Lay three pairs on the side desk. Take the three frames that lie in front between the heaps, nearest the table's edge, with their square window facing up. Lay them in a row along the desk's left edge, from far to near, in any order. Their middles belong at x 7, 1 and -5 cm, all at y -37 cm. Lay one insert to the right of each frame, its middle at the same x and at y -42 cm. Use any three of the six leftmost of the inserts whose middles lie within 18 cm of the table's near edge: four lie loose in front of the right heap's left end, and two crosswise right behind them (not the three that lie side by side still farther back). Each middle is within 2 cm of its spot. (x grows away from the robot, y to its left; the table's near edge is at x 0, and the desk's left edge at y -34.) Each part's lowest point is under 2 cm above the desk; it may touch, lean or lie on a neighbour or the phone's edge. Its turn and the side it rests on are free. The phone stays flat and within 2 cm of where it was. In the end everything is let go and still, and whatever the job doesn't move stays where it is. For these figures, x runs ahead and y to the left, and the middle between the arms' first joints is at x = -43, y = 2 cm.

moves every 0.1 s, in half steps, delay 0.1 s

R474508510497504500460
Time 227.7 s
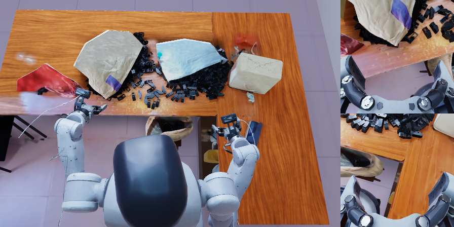C573 R578791330480557579597499525127e567781212 L410787357524560576596496472126e405774236

R447518522494506501460
R446510521497502500460
R446510521497502500460
R440516524493506499460
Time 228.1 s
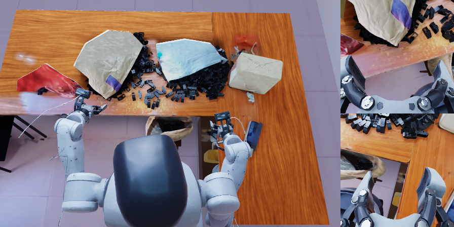C573 R570794333485561578598499520067e563782214 L410787357524560576596496472126e405774236

R428518527492506501460
R448506521496504502472
R447508519495504503486
R443516524492510501500
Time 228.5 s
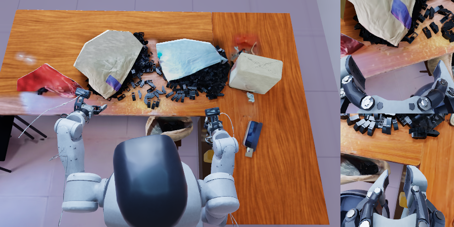C573 R560798337489565575599500515024e558785219 L410787357524560576596496472126e405774236

R427518529490508503500
R447510519495504503500
R448510521495504503500
R443518524492510501500e476508537
